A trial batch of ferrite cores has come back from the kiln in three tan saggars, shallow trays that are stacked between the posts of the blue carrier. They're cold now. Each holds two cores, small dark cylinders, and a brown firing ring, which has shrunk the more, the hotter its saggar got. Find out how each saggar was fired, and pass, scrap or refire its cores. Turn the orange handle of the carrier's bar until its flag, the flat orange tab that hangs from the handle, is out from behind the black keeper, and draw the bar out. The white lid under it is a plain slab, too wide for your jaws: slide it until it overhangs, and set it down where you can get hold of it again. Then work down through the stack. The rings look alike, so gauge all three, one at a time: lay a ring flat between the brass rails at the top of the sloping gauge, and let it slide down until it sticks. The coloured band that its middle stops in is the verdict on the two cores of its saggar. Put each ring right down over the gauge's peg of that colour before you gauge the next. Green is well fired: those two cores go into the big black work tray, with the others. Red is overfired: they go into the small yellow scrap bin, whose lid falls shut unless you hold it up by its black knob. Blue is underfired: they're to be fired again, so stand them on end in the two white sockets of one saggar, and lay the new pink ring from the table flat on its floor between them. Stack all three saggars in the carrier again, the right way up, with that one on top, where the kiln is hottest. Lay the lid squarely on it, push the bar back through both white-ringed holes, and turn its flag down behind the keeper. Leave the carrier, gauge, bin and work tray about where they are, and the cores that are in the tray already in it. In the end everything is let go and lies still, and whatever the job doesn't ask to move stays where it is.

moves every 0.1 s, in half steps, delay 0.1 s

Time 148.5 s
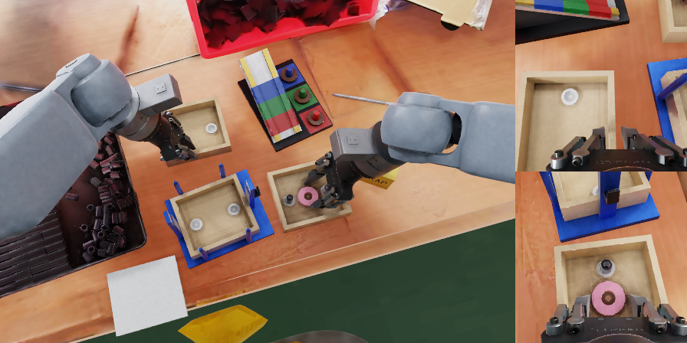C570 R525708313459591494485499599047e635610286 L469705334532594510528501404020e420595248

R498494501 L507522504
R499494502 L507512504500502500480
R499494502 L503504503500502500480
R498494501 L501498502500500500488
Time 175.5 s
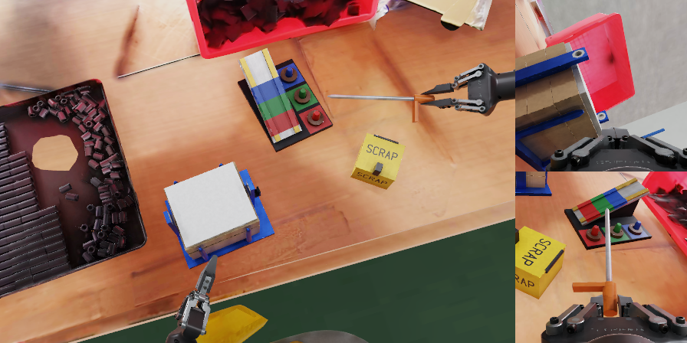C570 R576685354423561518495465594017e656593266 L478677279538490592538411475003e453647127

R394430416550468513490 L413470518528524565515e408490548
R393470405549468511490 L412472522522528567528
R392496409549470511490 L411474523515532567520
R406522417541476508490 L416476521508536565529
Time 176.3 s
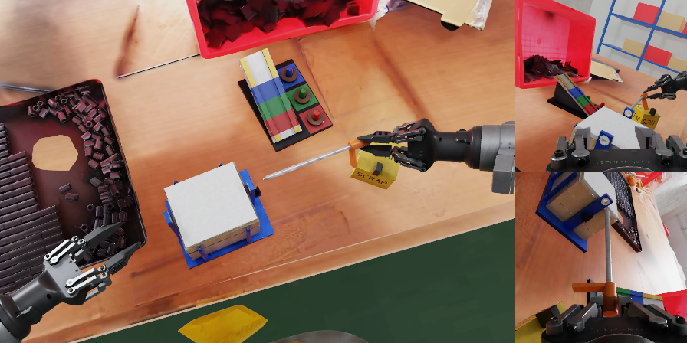C570 R543681329411540522477418553017e661598259 L447667286574530560567474430061e411628154

R491500495 L433488515493548557509
L437488516494548555505
L441488522497548553500
L465494525499542544500
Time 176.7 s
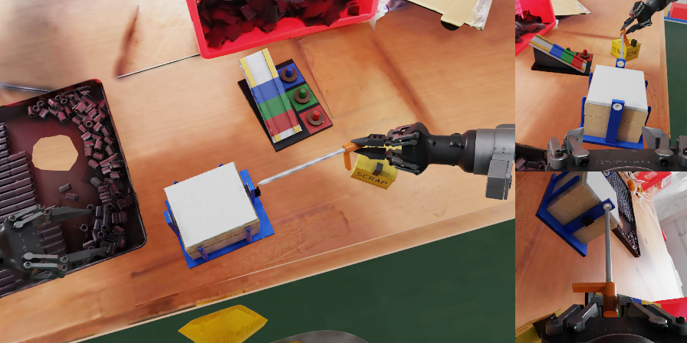C570 R542681329411539522477418552017e660599259 L435667287572563530544493410069e402619175

L489506522500536535500e475440576
L498518506498526527500
L501514502499518518500
L504510499500510508500
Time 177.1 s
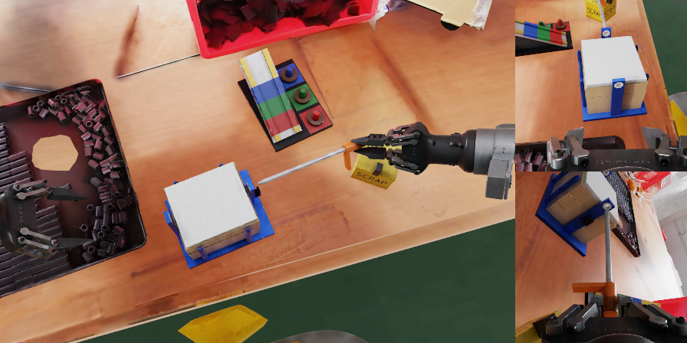C570 R542681329411539522477418552017e660599259 L434668290563576517526500404069e399615187

L504506499
L499502498
L499502496
L499504496
L499504496
L499504496
L499502496
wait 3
R494500498
R489500497501502502490
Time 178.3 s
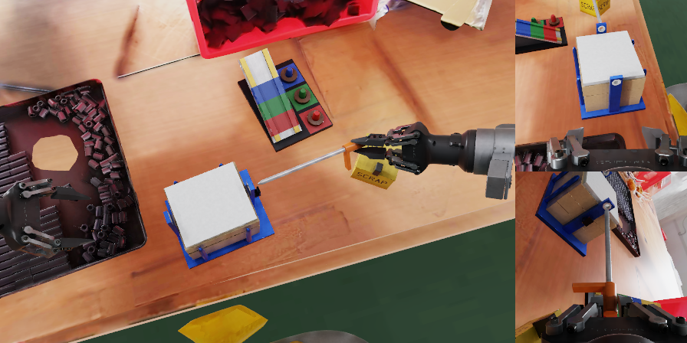C570 R542681329411539522477418552017e660599259 L435669290562577516525500403069e399614189

R487498494
R492500493
R495500496
R494500498
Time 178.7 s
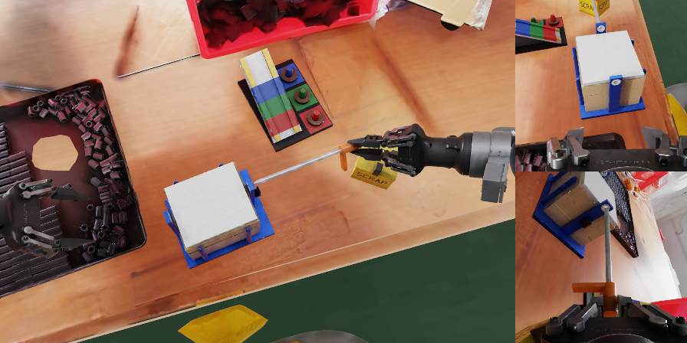C570 R540680328410538523478417552017e660599260 L435669290562577516525500403069e399614189

R493500496
R493500496
R485500493
R480500492
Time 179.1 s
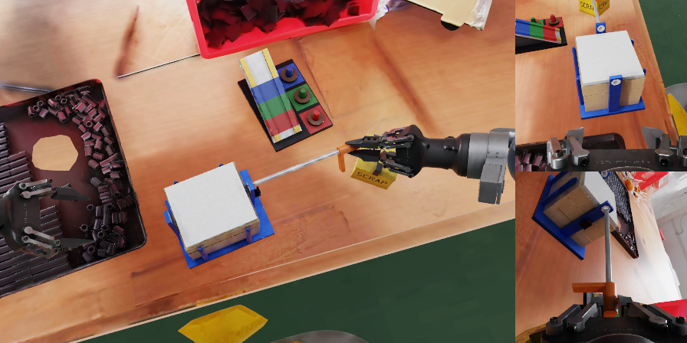C570 R539681328411538523478417552017e660599260 L435669290562577516525500403069e399614189

R486500492
R495500496
hold
hold
